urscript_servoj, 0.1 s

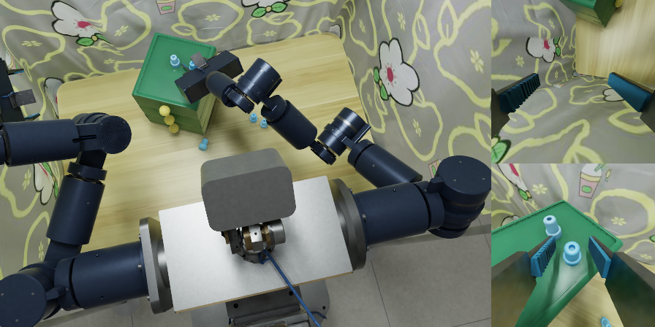R joints 152 -114 -121 -69 1 81 21, 529 52 267, 74 31 -60, 38 -93 -1, 43. L joints -12 117 44 112 80 -129 -16, 417 412 461, 56 -3 -83, -83 1 -56, 92. Camera -36 22 1227, 25 -5 -97, -21 -98 0
servoj([2.6567, -1.9820, -2.1140, -1.2079, 0.0172, 1.4166, 0.3714]) # right
rq_move(136) # right
servoj([-0.2019, 2.0351, 0.7638, 1.9500, 1.3958, -2.2467, -0.2777]) # left
rq_move(1) # left

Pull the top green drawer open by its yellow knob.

rq_move(138) # right
servoj([-0.2001, 2.0400, 0.7649, 1.9465, 1.3923, -2.2448, -0.2867]) # left
